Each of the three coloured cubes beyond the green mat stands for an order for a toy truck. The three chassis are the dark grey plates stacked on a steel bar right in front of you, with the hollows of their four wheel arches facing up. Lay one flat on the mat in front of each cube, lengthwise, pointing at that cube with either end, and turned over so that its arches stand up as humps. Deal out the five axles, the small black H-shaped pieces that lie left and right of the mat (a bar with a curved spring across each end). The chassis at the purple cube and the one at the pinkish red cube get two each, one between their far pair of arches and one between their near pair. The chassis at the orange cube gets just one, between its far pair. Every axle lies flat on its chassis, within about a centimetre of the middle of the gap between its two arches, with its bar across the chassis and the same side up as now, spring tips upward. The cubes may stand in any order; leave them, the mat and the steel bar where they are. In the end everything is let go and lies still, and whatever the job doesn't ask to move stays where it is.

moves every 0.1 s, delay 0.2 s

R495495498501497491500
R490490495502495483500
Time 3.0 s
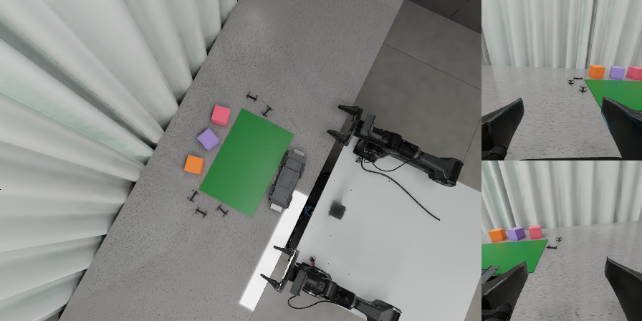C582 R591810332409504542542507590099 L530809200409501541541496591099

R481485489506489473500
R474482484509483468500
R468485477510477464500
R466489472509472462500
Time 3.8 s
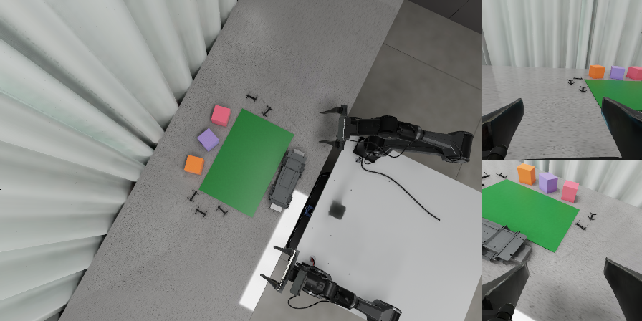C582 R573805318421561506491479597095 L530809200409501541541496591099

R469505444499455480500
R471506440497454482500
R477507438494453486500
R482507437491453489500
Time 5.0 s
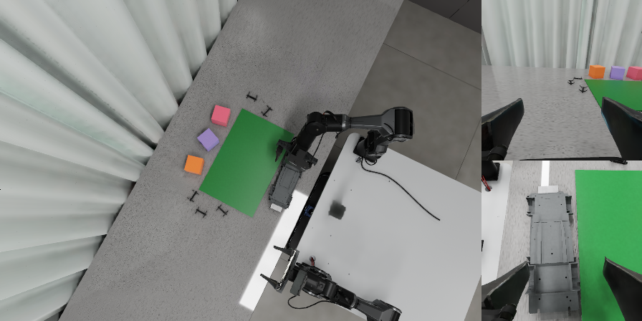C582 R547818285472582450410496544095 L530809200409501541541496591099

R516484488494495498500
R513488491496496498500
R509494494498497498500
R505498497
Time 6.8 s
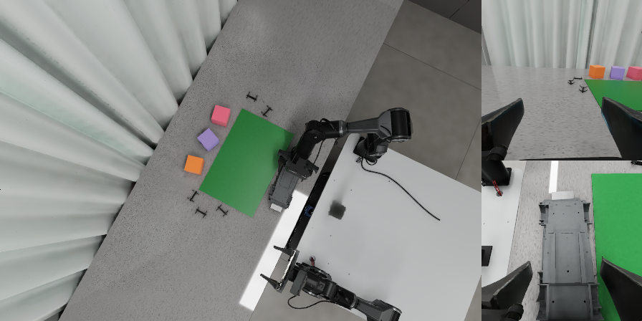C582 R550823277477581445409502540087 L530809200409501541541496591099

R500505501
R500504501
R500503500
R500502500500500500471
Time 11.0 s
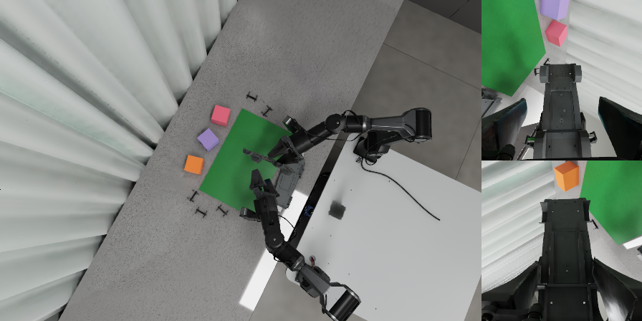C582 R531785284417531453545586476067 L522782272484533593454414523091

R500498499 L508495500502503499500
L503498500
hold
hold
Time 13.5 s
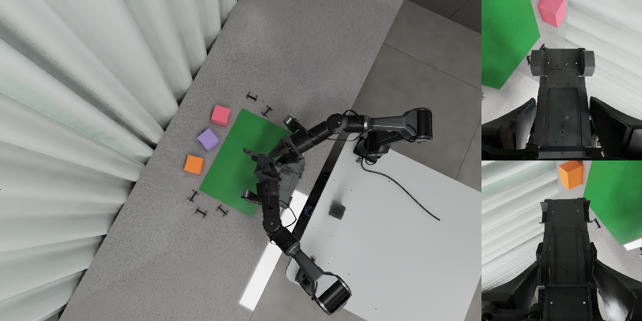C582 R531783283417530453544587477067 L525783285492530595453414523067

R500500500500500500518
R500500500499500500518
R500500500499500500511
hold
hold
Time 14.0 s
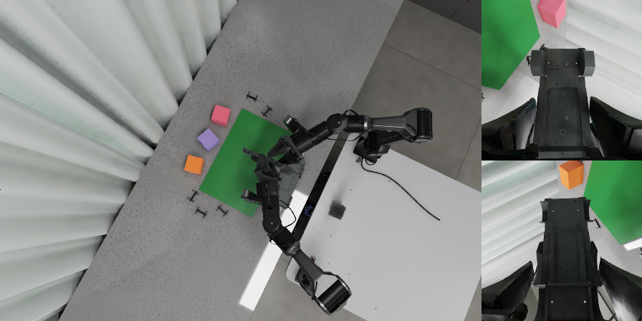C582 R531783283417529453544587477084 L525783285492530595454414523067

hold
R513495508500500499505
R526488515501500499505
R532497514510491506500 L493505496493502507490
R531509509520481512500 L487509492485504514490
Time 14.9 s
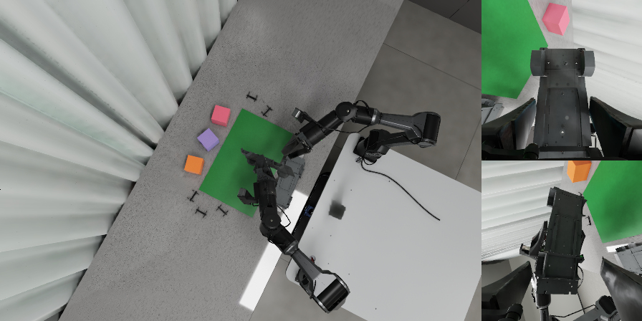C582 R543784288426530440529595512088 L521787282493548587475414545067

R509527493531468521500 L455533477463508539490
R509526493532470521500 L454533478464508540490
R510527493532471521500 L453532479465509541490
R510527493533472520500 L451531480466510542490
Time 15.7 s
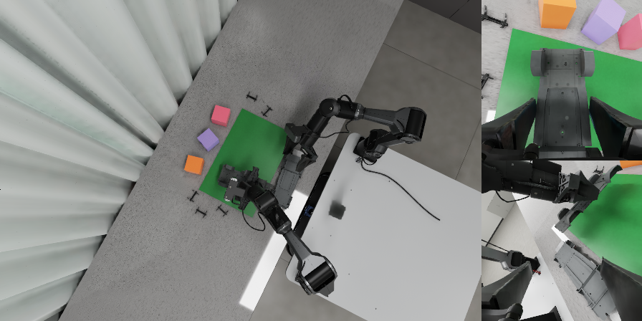C582 R548801285456556430454553571088 L502816268458586530536486592067

R509532493529465515500 L482510505499505514490
R509531493528465514500 L486496507502505511490
R507527495523472511500 L488488507502505510490
R505524497519479510500 L489486507502505509490
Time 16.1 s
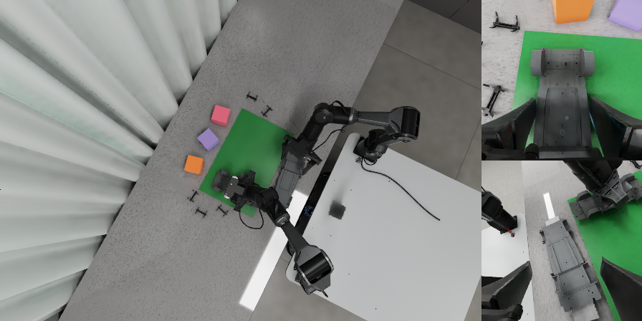C582 R550809283471572437419516556088 L499827266451584523538498592067

R501516499511489506500 L489487506502505509490
R499510500505496503500 L489487506502505509490
R499507500 L490488504501504508490
R499507500 L492490502500503506490
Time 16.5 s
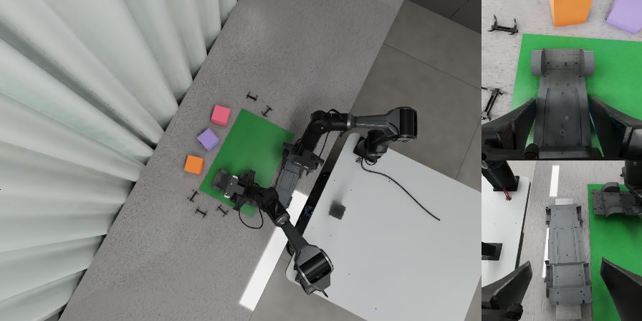C582 R552813281476579444408500538088 L498826267449582525540497591067

R499507500500503498500 L495492500500502504490
R499506501500503498500 L497494500
R499505501500503498500 L498495500
R500504500 L499498500
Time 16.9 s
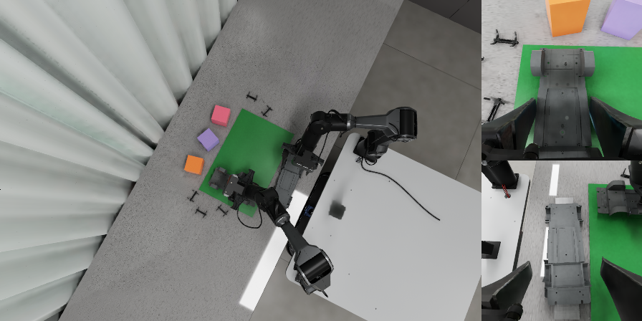C582 R552814282476579444408499539088 L496824268446580526543499590067

R500503500
hold
hold
hold
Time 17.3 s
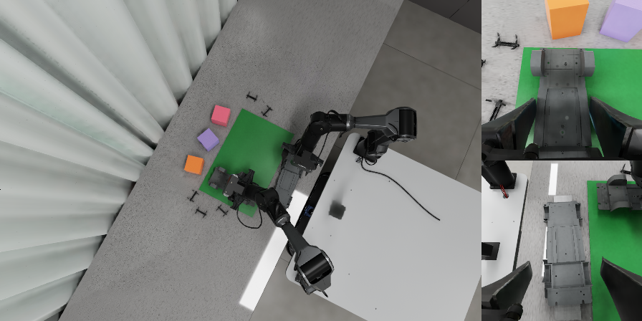C582 R552815282476580445409501540088 L496824268445579526543499590067

hold
R497506493500498500500 L501506501
R494511486501496499500 L502513502
R492519483501496499500 L502516501499500500490
R491523483501496499500 L503518501
R492521489 L503515502
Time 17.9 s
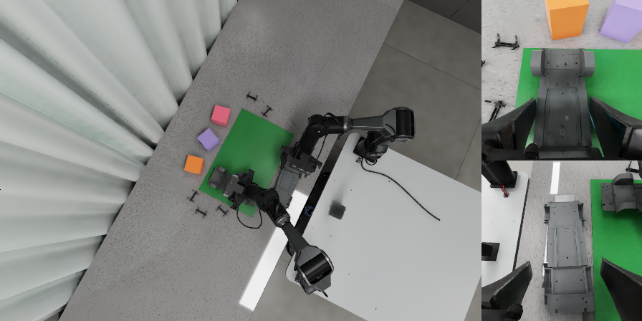C582 R551819278480581444407503538088 L496825268444579527543499590067

R496518493 L503513502
R498509496 L503510501
R499502498 L503509501
R500497498 L503509500
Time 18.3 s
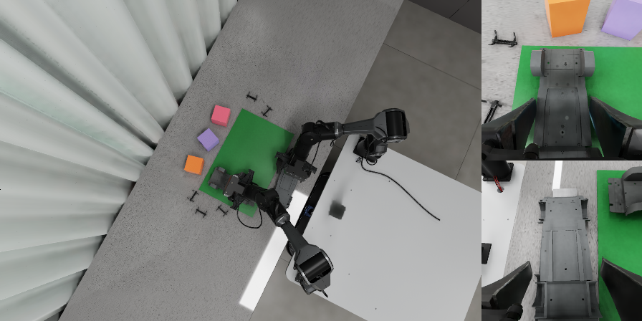C582 R549826276481582445407503537088 L496826268444578527543500590067

R501497498 L503509500
R501497499 L503508500
R501497499 L502505500
R500496499 L501502500
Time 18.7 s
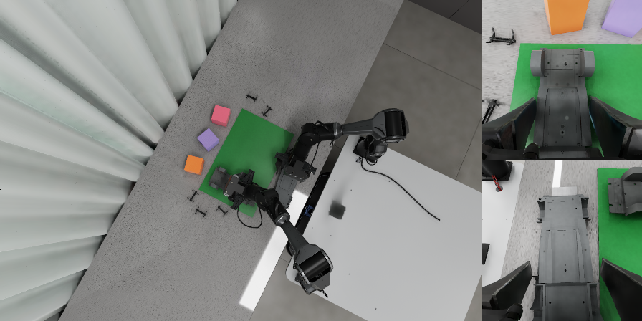C582 R549827275481581445407503537088 L497828268445579526543500590067

R500497499
R500497500500500500470 L500500500500500500516
R500497500500500500470 L500500500500500500516
R500497500500500500484 L500500500500500500510
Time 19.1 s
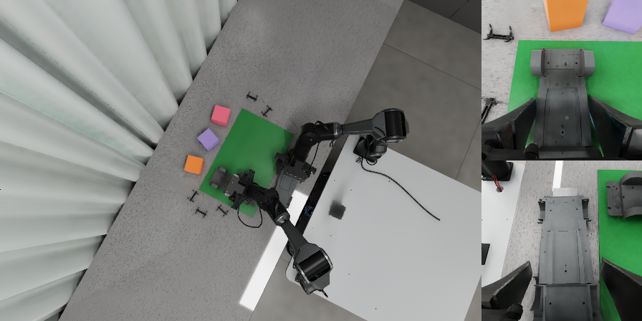C582 R549827275481581445407502536075 L497829268445579526543500590072

R500498500500500501492
R500498500500500500492
R500498500500500500492
hold
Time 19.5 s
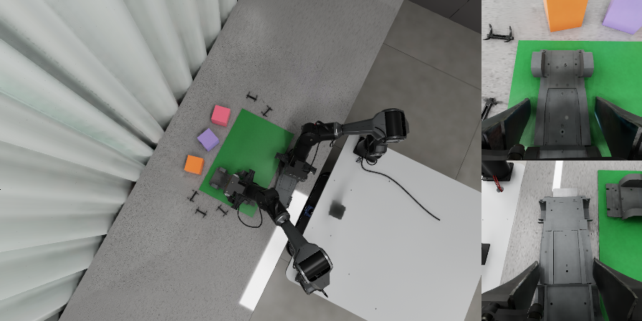C582 R549826275480581445407502536067 L497829268445579526543500590081

hold
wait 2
R500500500500500500514
R500500500500500500514
R500500500500500500508
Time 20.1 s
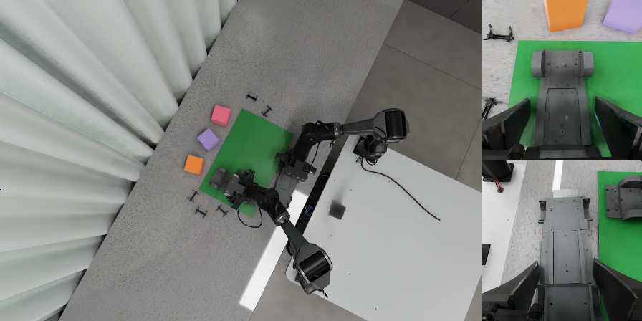C582 R549826275480581445407502536072 L497829268445579526543500590081

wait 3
R500499500
R500497500
R500498500
hold
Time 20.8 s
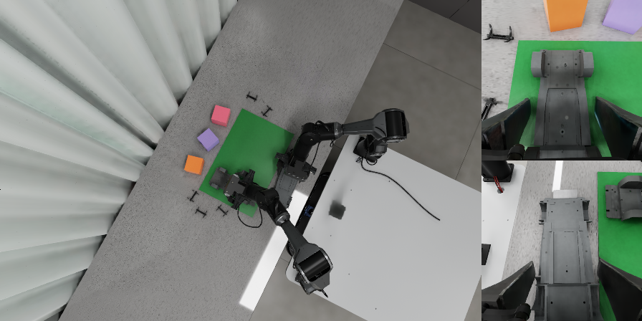C582 R549826275480581445407502536080 L497829268445579526543500590081

hold
hold
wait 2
R500500500500500500478
R500500500500500500478
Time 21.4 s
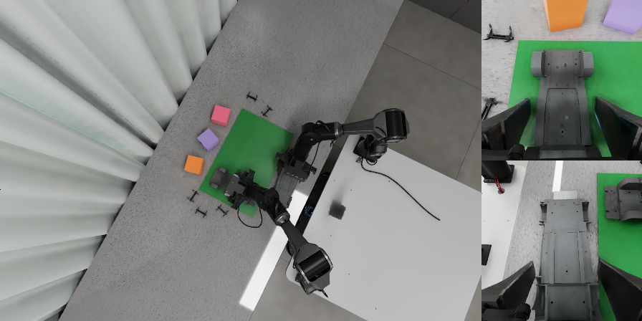C582 R549825275480581445407502536080 L497829268445579526543500590081

R500500500500500500490
R500500500500500500492
R500500500500500500492
R500500500500500500492
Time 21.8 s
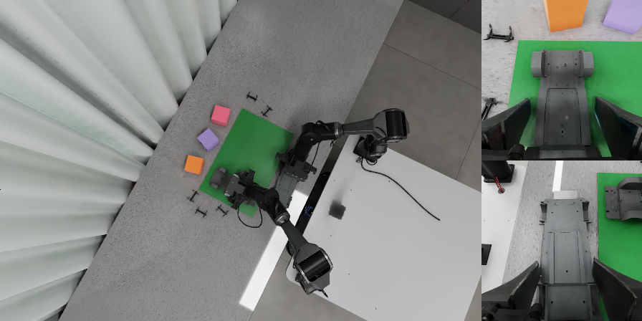C582 R549825275481581445407502536067 L497829268445579526543500590081

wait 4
R500500500500500500514
R500500500500500500514
R500500500500500500509
hold
hold
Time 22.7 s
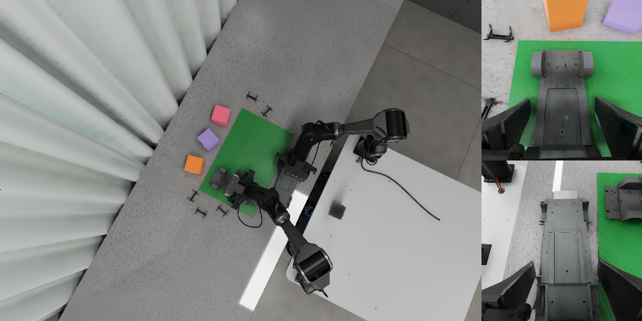C582 R549825275481581445407502536080 L497829268445579526543500590081

hold
R500501500
R500503500
R500502500
R500502500
R500502500
R500502500
R500502500
R500502500
R500502500500500500478
R500502500500500500478
R500502500500500500490
R500501500500500500492
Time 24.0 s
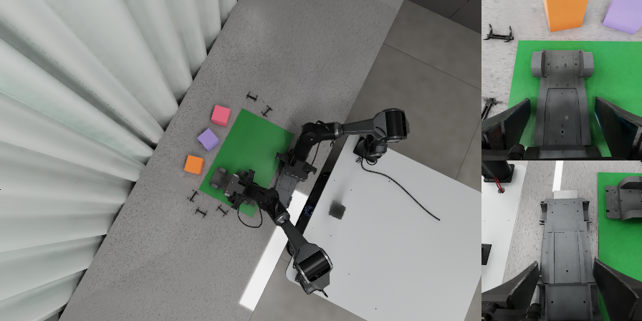C582 R549825275480581445407502536067 L497829268445579526543500590081

R500501500500500500492
R500501500500500500492
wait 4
R501501500500500500514
R501501500500500500514
R500501500500500500509
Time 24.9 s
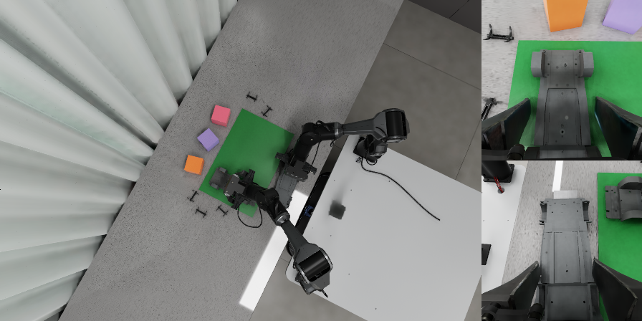C582 R549826275480581445407502536071 L497829268445579526543500590081

R499498500
R498498500
R499498500
R499499500
R499500500
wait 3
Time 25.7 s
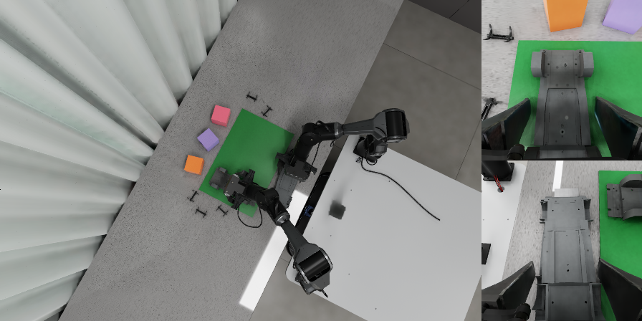C582 R549826275480581445407502536080 L497829268445579526543500590081

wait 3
R500501500500500500478
R500501500500500500478
R500501500500500500490
R500501500500500499492
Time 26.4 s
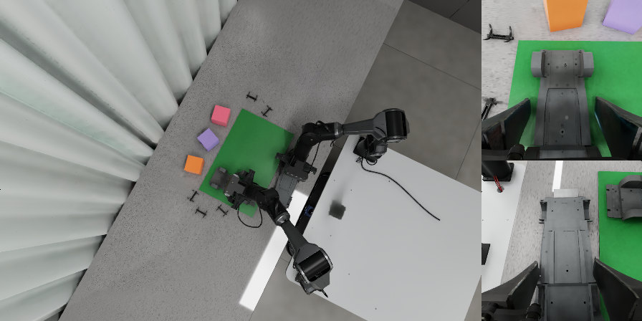C582 R549826275480581445407501536067 L497829268445579526543500590081

R500501500500500499492
R500500500500500499492
hold
hold
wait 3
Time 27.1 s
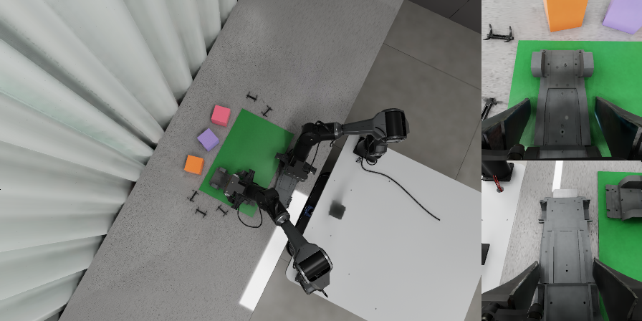C582 R548826275480581445407502536067 L497829268445579526543500590081

hold
R501486500 L501490499
R501472500 L502480499
R501461507492509496490 L503464493503499498500
R502455515484518491490 L503450489507498495500
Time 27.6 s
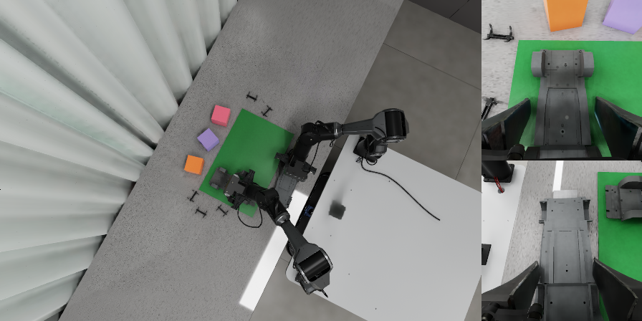C582 R548824275481581445407503536067 L497828268445580525543501590081

R500457520476530488490 L504448480515495488500
R497460520471537487490 L505452474522493481500
R494463517468540485490 L509457476526492477500
R493466514466539484490 L513460482529492475500
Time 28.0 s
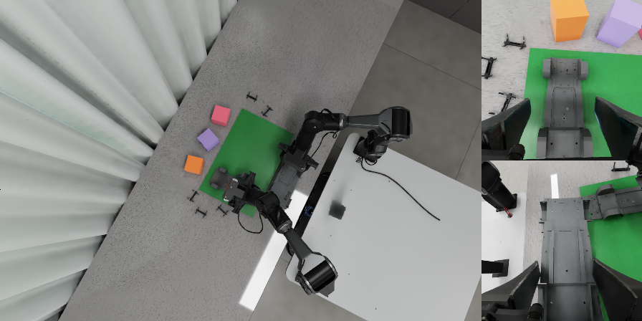C582 R548811281473572436422523558067 L498813262453582533538485591081

R492467511465537482490 L517462490530493475500
R490467510463536481490 L520463496531493475500
R488467507462533479490 L524464503531492474505
R486467506460530479490 L527465508531492473505
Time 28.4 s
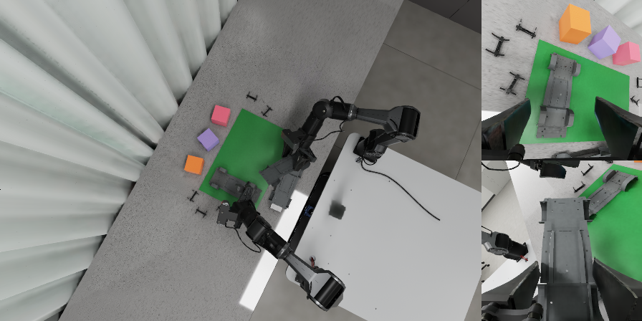C582 R546803286456555429461560570067 L501801255469579553519451585081

R484468504460529479490 L530465516532492473500
R483468503461529480490 L533465521533492472500
R481469500463532480490 L536465528533491471500
R480469499464534480490 L537464532534491470500
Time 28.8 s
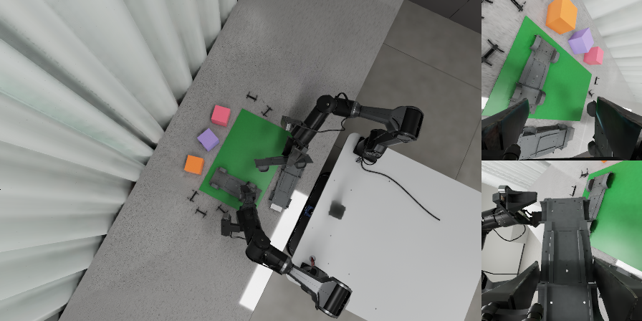C582 R542795287443539428503589546067 L508792256481567572496426567086

R479470495465534481490 L537464536533491471500
R479472494466534481490 L537465539532491472500
R481479494471529484490 L530471535526492476500
R484484495477525487490 L523478530521494480500
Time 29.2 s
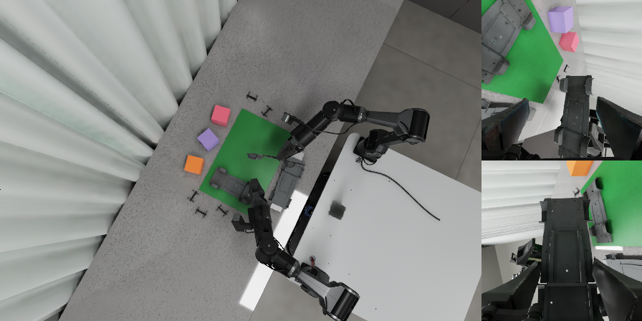C582 R535787285425532442537593504067 L520784265488546588471414541086

R490488498487515494490 L513485519514496486500
R494489501494508499490 L507488511510498490500
R498490502500503503490 L504489507507500493500
R499490502502502504490 L504490506507501494500
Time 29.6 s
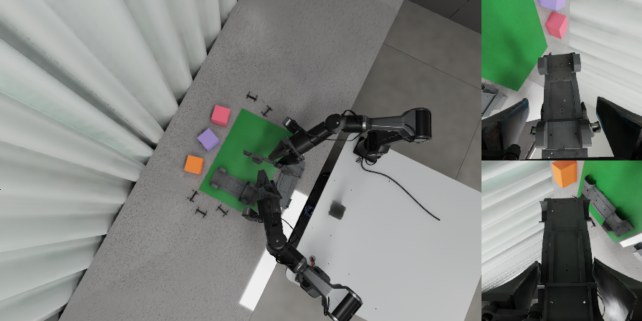C582 R532786282419532451548585476067 L525781271487536593459413528086

R499490503502501504490 L505490506506501494500
R500490502502501504490 L505491506506501494500
R500491502502500503490 L504493505505501494500
R500493501 L502494503504500495500
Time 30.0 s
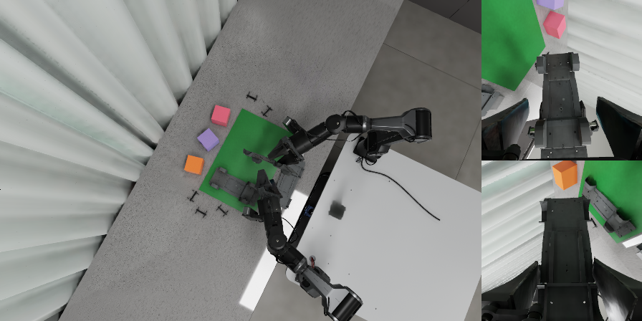C582 R531785283418531452546585476067 L525780271487534593458413526086

R500497501 L502497502503500497500
L502499502
L502501501
L501502501
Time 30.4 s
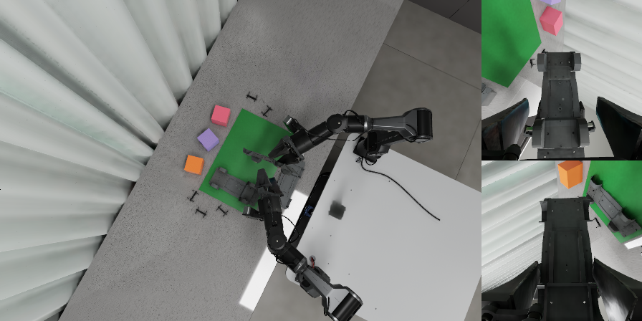C582 R531783283417530453545586476067 L525779272487530594455414522086

L501502500
hold
hold
hold
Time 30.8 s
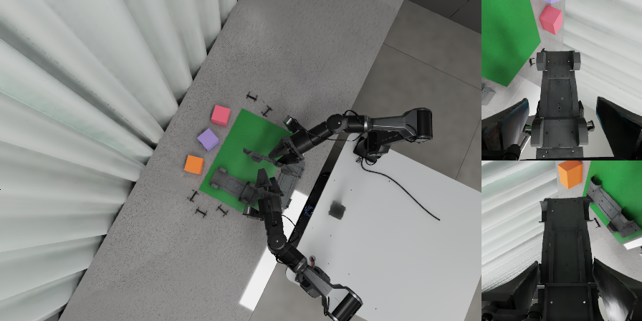C582 R531783283417530453545586477067 L525779272488530595454414522086

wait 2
L499501510500502499500
L498501519500503498500
L497504526501503499500
L498505528502502499500
L499504525
L498501520
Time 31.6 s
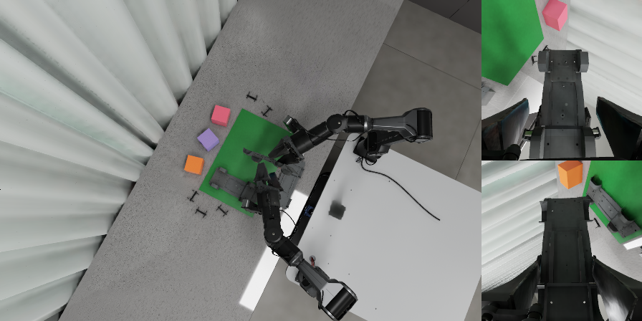C582 R531783283417530453545586477067 L525783279493531595453416525086

L498496511
L498493505
L498492501
L498491501
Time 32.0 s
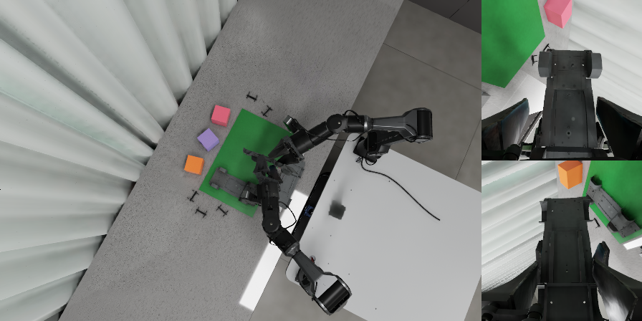C582 R531783283417530453545586477067 L525785284493531595452416524086

L498491500
L498491500
L499493500
L500495499
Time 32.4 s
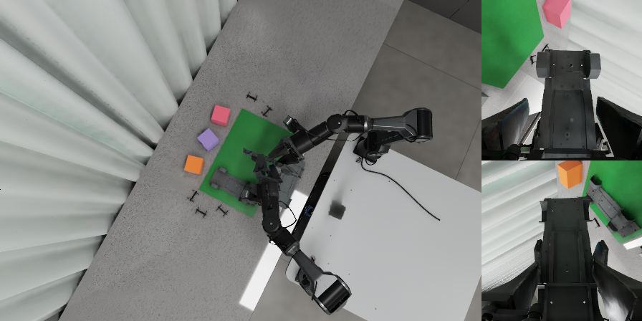C582 R531783283417530453545586477067 L525784284493531595452415524086

L500496499500500501472
L500497499500500501472
L501497499500501501485
L501499499500501501492
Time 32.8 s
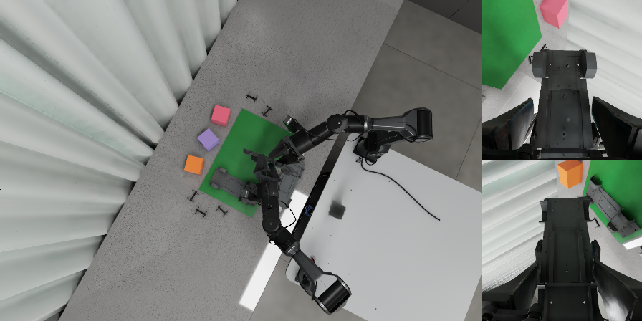C582 R531784283417530453545586477067 L525784284492530595453415523067

L501499499500501501492
L501499499500501500492
R499500500500501500518
R499499500500501500518
